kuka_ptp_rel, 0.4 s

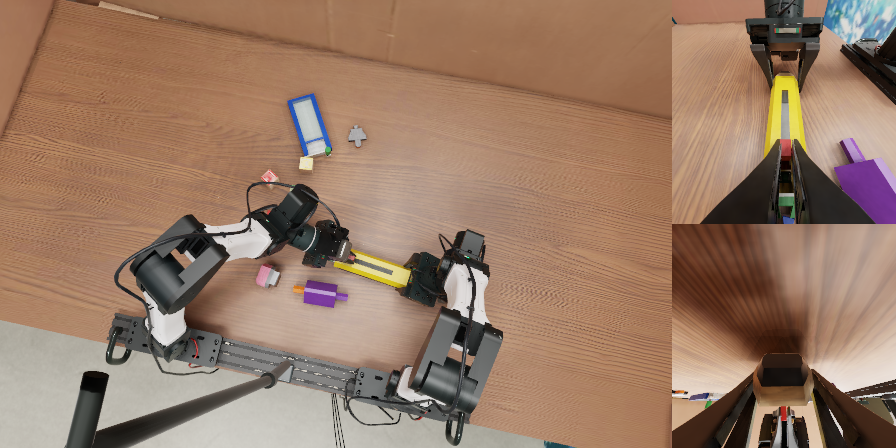R joints -10 97 43 -42 -30 85, 240 -210 24, 5 50 -86, -99 12 1, 50. L joints -34 113 49 12 50 44, 256 -80 51, -11 -86 -50, -99 12 1, 10. Camera 55 -100 1172, 23 5 -97, 21 -98 0

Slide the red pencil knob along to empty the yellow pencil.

R: PTP_REL {A1 0.00, A2 0.00, A3 0.00, A4 0.00, A5 -0.01, A6 0.05}
R: GRIP(42.9)
L: PTP_REL {A1 1.23, A2 -0.43, A3 -0.30, A4 -1.36, A5 0.73, A6 1.57}
L: GRIP(4.2)
